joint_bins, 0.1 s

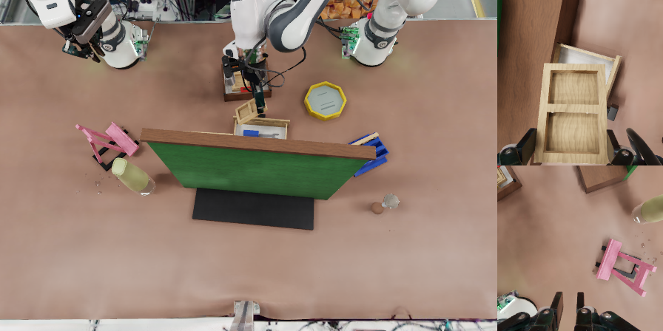R joints 19 -44 2 -143 2 101 -46, 306 -402 381, 0 0 -100, 92 -39 0, 17. L joints -80 13 18 -123 23 137 0, 337 50 169, 34 10 -93, -92 -16 -36, 75. Camera 870 30 1042, -34 -1 -94, 0 100 -2

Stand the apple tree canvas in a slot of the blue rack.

128 128 128 128 128 128 128 51 128 122 130 122 139 121 138 105
